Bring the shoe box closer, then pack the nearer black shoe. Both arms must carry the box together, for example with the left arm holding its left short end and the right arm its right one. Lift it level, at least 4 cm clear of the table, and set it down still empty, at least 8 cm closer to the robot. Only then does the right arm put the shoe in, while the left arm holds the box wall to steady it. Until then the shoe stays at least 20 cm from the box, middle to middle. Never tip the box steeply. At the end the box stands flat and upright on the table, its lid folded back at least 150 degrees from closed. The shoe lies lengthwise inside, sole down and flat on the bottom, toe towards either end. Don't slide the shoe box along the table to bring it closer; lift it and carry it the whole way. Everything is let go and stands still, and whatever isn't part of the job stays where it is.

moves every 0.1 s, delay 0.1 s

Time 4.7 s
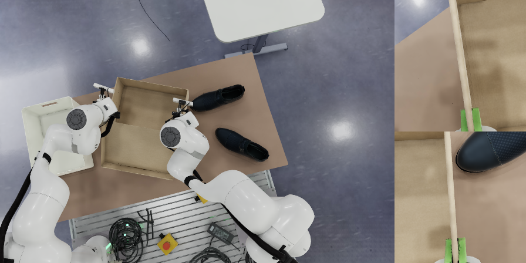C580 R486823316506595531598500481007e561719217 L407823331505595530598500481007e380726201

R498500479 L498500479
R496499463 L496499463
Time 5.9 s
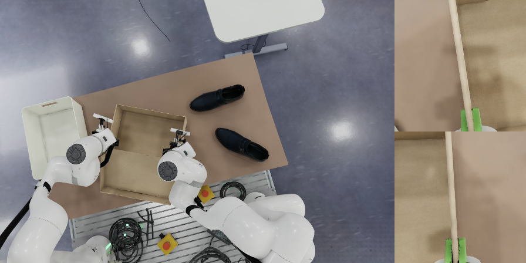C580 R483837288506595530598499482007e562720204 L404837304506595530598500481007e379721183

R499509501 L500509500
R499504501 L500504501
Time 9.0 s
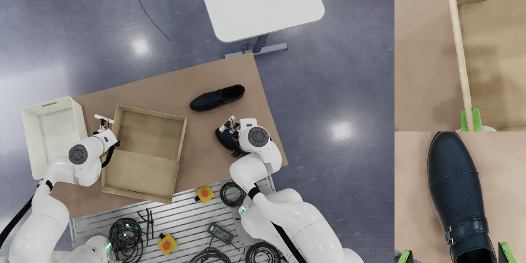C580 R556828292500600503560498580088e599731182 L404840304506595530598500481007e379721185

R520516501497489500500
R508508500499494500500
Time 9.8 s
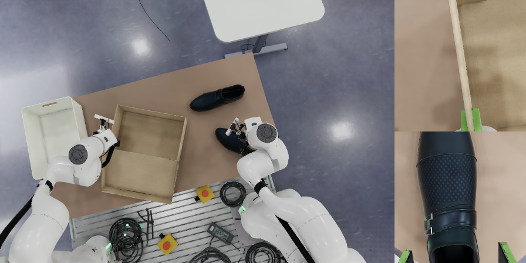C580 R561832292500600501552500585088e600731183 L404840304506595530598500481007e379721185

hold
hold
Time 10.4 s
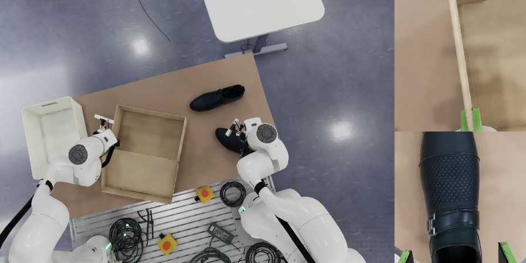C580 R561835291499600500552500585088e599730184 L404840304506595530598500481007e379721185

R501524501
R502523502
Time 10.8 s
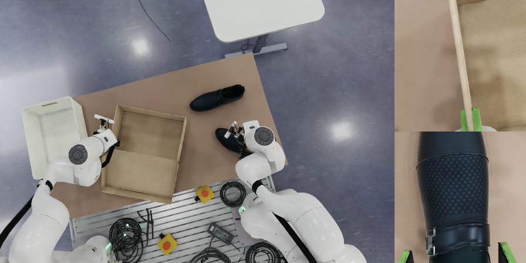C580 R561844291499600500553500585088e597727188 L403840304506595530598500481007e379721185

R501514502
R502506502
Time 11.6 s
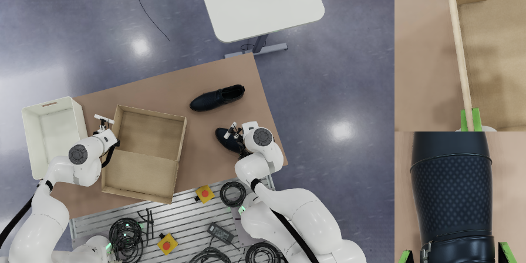C580 R561847291499600500553500585088e596726191 L403840304506595530598500481007e379721185

hold
hold
R500500501500501500460
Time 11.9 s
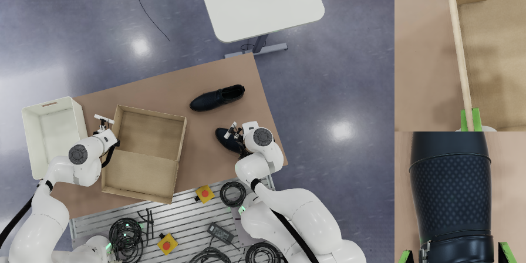C580 R561847291500600500553500585088e596726191 L403840304506595530598500481007e379721185

R500500501500501500460
R500499501500500500460
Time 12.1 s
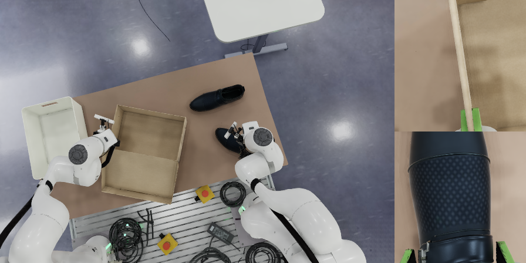C580 R561848291500600500553500585075e596726191 L403840304506595530598500481007e379721185

R500499501500500500460
R500488500500500500460
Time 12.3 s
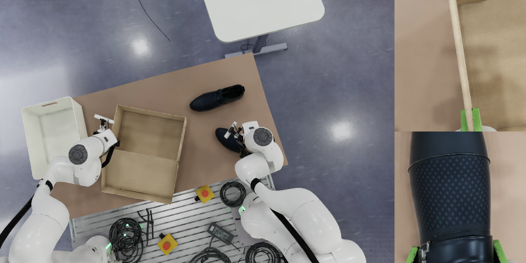C580 R561848291500600500553500585075e596726191 L403840304506595530598500481007e379721185

R500477500500500500460
R497457500
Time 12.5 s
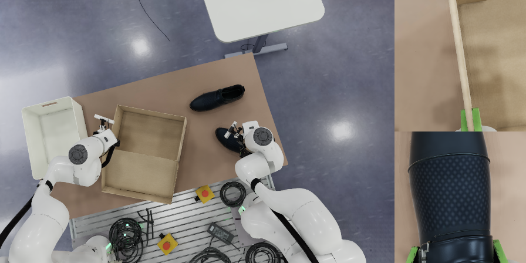C580 R562844292500600501553499585075e597727189 L403840304506595530598500481007e379721185

R493447500
R482441501499498500490
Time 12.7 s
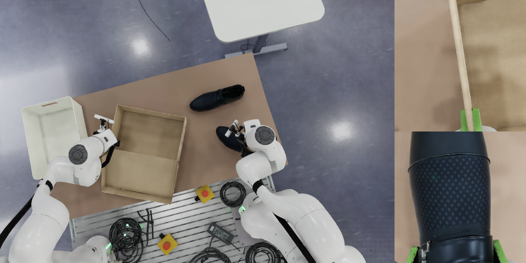C580 R561833292500600501553499585075e599730184 L403840304506595530598500481007e379721185

R474442502499497500490
R459451504499496500490
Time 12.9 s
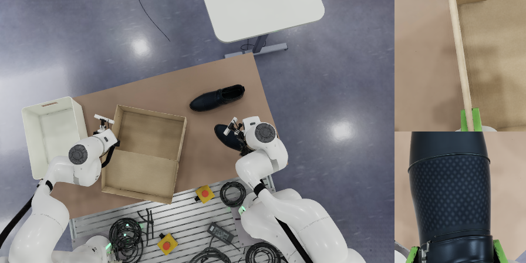C580 R556821293500600501551499586075e601731183 L403840304506595530598500481007e379721185

R452459506499495500490
R442475508499494500490
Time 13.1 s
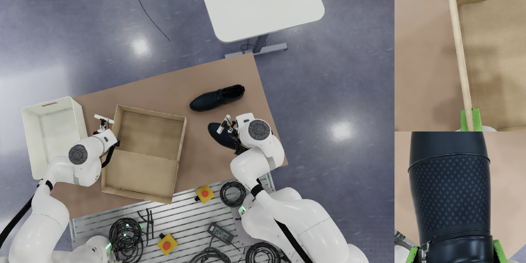C580 R546813294500600501547499588075e600729188 L403840304506595530598500481007e379721185

R439483510499494500490
R438492509499494501490
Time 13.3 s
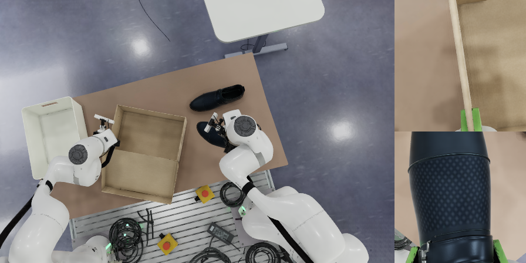C580 R533810296500600501543499590075e597725195 L403840304506595530598500481007e379721185

R437496510500494501490
R437498510500494500490
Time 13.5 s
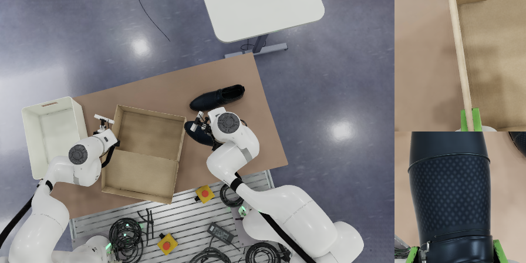C580 R521809298500600500538500592075e592721203 L403840304506595530598500481007e379721185

R436498509500494500490
R436498510499494500490
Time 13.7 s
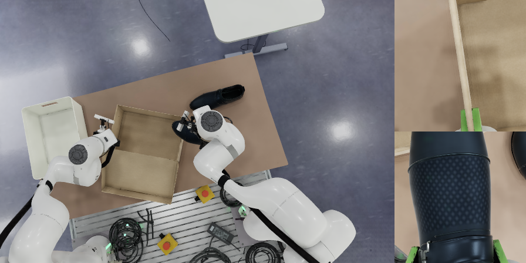C580 R507810300500600501534499594075e585719211 L403840304506595530598500481007e379721185

R437498510499494501490
R437498510499494500490
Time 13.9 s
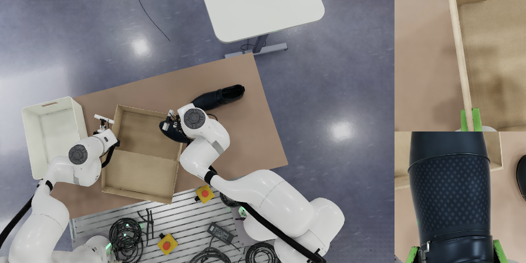C580 R494810302500600500529500596075e577717219 L403840304506595530598500481007e379721185

R437499510500495500490
R438501510500496500490
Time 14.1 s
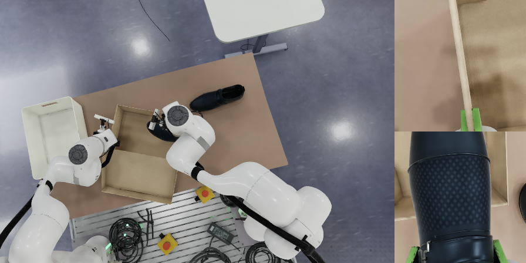C580 R481810304500600500525500597075e569718227 L403840304506595530598500481007e379721185

R440503510500496500490
R448503509
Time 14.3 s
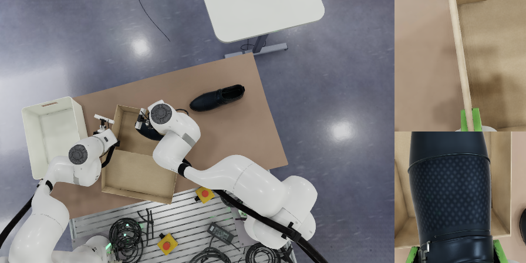C580 R468812306499600500521500598075e561720234 L403840304506595530598500481007e379721185

R455503507500499500490
R468502505
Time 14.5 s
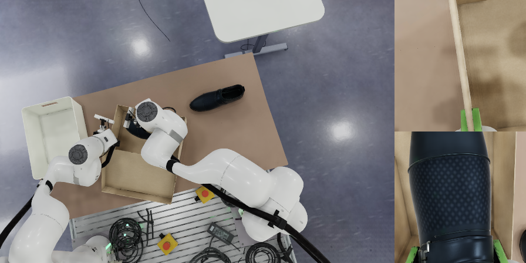C580 R459813308499600500521500598075e555722239 L403840304506595530598500481007e379721185

R475502504
R489499502
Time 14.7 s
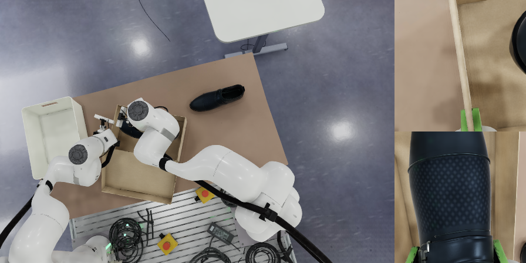C580 R453815309499600500520500598075e551724242 L403840304506595530598500481007e379721185

R497497500
R502496499
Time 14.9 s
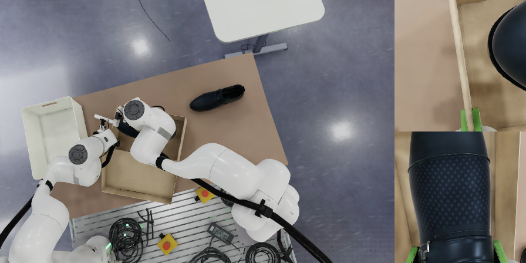C580 R452815309499600500520500598075e550724243 L403840304506595530598500481007e379721185

R501497499
R501497500
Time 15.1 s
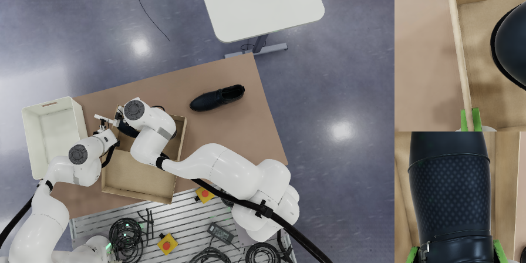C580 R452815309499600500520500598075e550724242 L403840304506595530598500481007e379721185

R501497500
R500497500
hold
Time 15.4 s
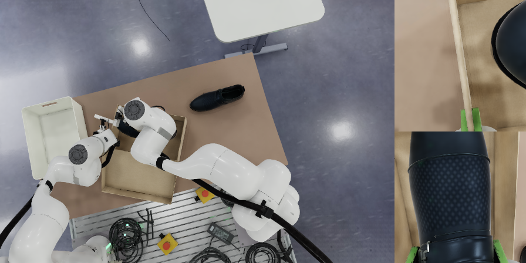C580 R453814309499600500521500598075e550724242 L403840304506595530598500481007e379721185

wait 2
R502510499
R503521499
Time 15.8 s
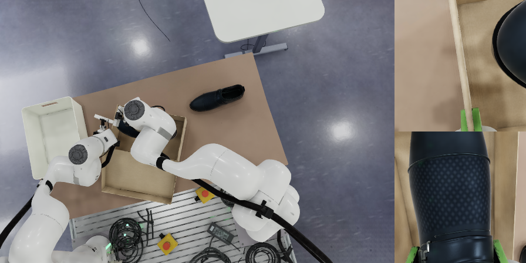C580 R453814309499600500521500598075e550724242 L403840304506595530598500481007e379721185

R503537500
R501543501
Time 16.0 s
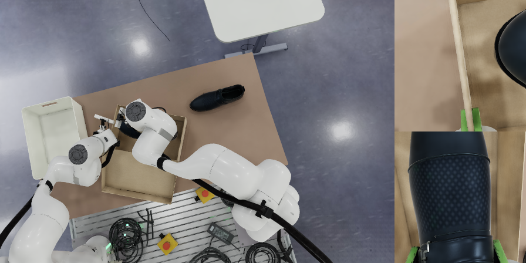C580 R454821309500600500521500598075e550725243 L403840304506595530598500481007e379721185

R500542501
R499537501
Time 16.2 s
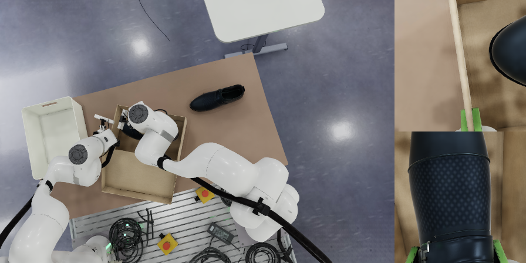C580 R454831309500600500521500598075e548726245 L403840304506595530598500481007e379721185

R499530501
R500528501
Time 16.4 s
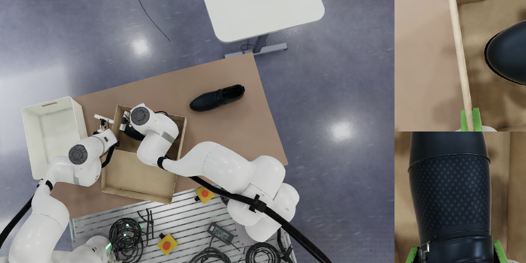C580 R454838309500600500521500598075e546727246 L404840304506595530598500481007e379721185

R500523501
R500519501
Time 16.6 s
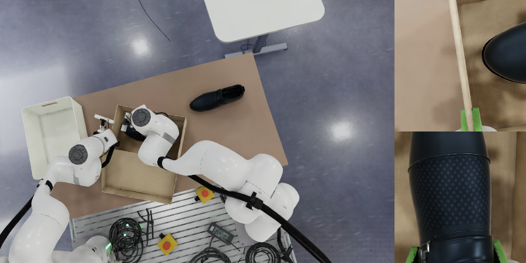C580 R454843309500600500521500598075e545728248 L404840304506595530598500481007e379721185

R499513501
R500510501
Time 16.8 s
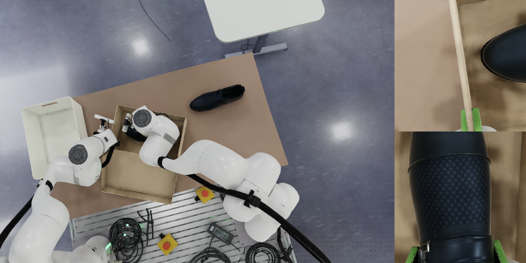C580 R454846309499600500521500598075e544729249 L404840304506595530598500481007e379721185

R500505500
hold
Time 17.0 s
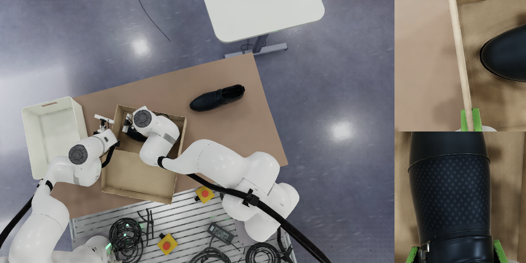C580 R454847309499600500521500598075e543729249 L404840304506595530598500481007e379721185

hold
hold
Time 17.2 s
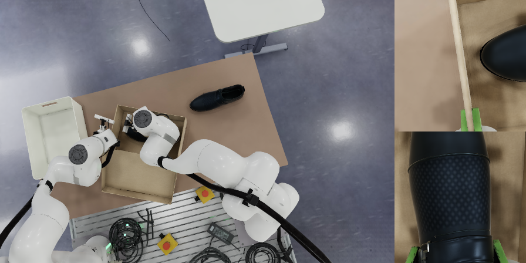C580 R453847309499600500521500598075e543729249 L404840304506595530598500481007e379721185

R500499501500500500514
R500499500500500500513
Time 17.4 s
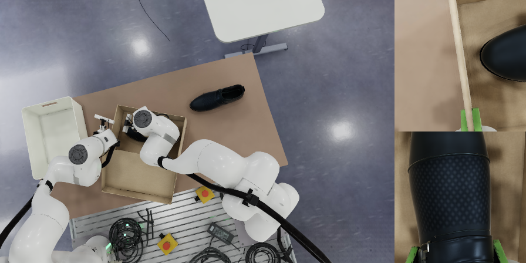C580 R453847309499600500521500598075e543729249 L404840304506595530598500481007e379721185

R500488500500500500513
R501479499500500499506
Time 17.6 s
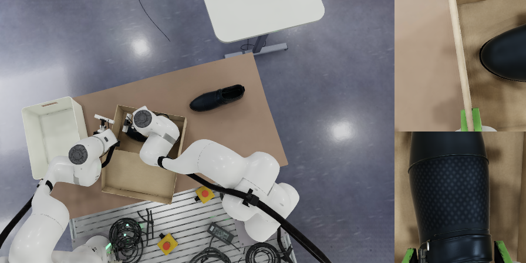C580 R453845309499600500521500598088e544729248 L404840304506595530598500481007e379721185

R501462499
R500453499
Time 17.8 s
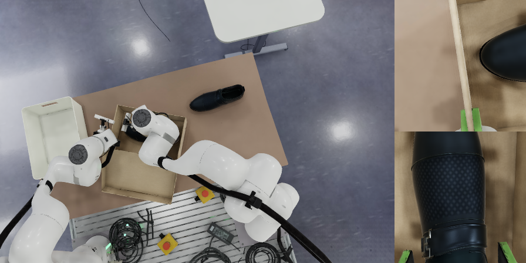C580 R454838309500600501521499598088e546727246 L404840304506595530598500481007e379721185

R505446498
R510446497
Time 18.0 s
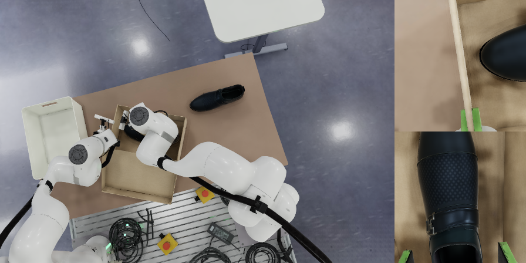C580 R454826309500600501521499598088e549725243 L404840304506595530598500481007e379721185

R520459495
R526471494
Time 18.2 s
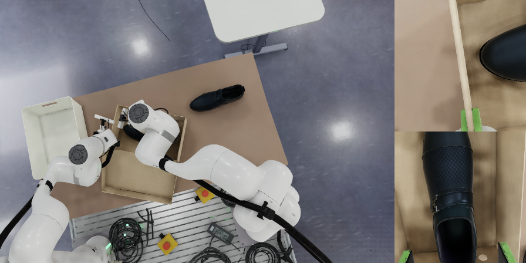C580 R458815308500600501521499598088e553723240 L404840304506595530598500481007e379721185

R525486494
R520491495
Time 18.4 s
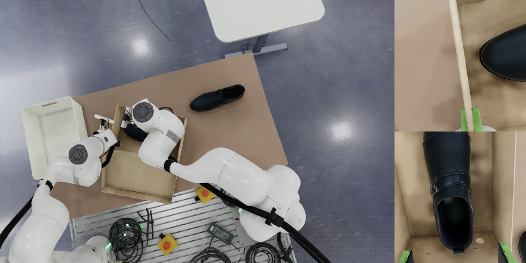C580 R463811307500600501521499598088e557721237 L404840304506595530598500481007e379721185

R510498497
R503502499
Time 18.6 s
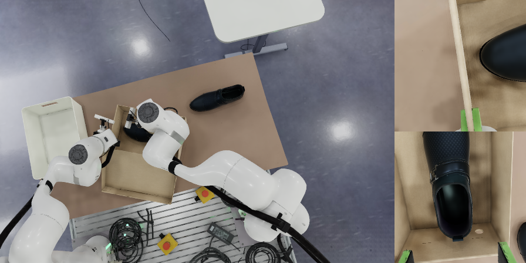C580 R466810307500600501521499598088e559720235 L404840304506595530598500481007e379721185

R499503499
R498503500
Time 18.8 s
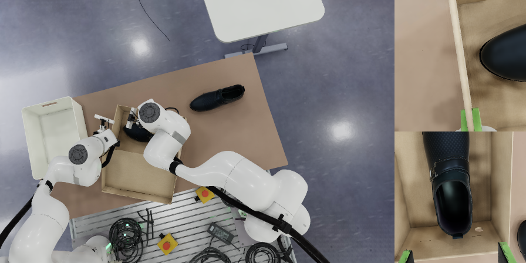C580 R466810307500600501521499598088e560720235 L404840304506595530598500481007e379721185

R498502500
R499502500
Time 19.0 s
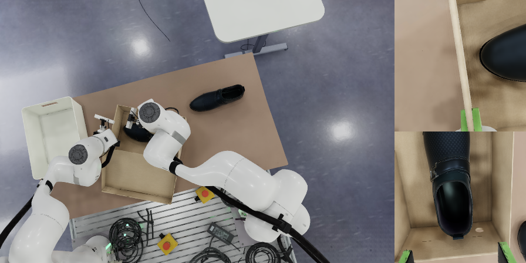C580 R466811307500600500521500598088e560720235 L404840304506595530598500481007e379721185

hold
L500499500500500500540
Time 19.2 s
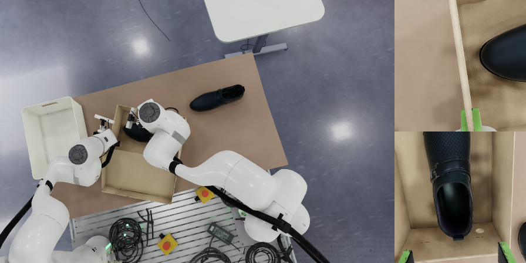C580 R466811307500600500521500598088e560720235 L404840304506595530598500481007e379721185

L500499500500500500540
L500490500500500500540
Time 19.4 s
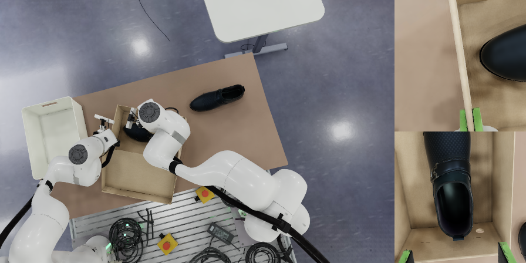C580 R466811307500600500521500598088e560720235 L403839304506595530598500481018e379721185

L500482499499500500540
L500467498499500500534
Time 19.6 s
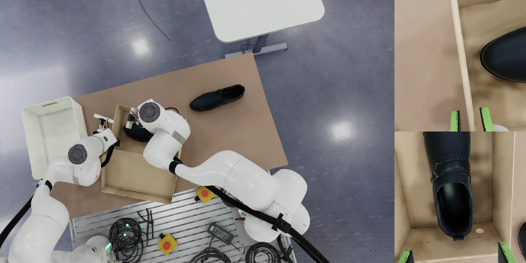C580 R466811307500600500521500598088e560720235 L403836304505595530598500481035e378721183

L501459498499500500525
L498460498500500500517
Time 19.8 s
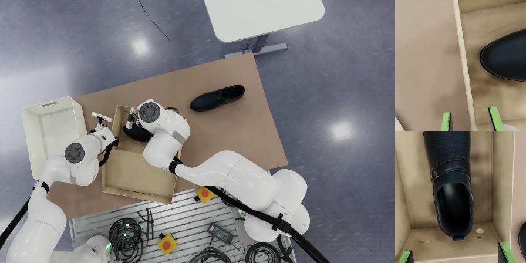C580 R466811307500600500521500598088e560720235 L403828304505595530598500481052e378721178

L494466499499500500508
L491477500
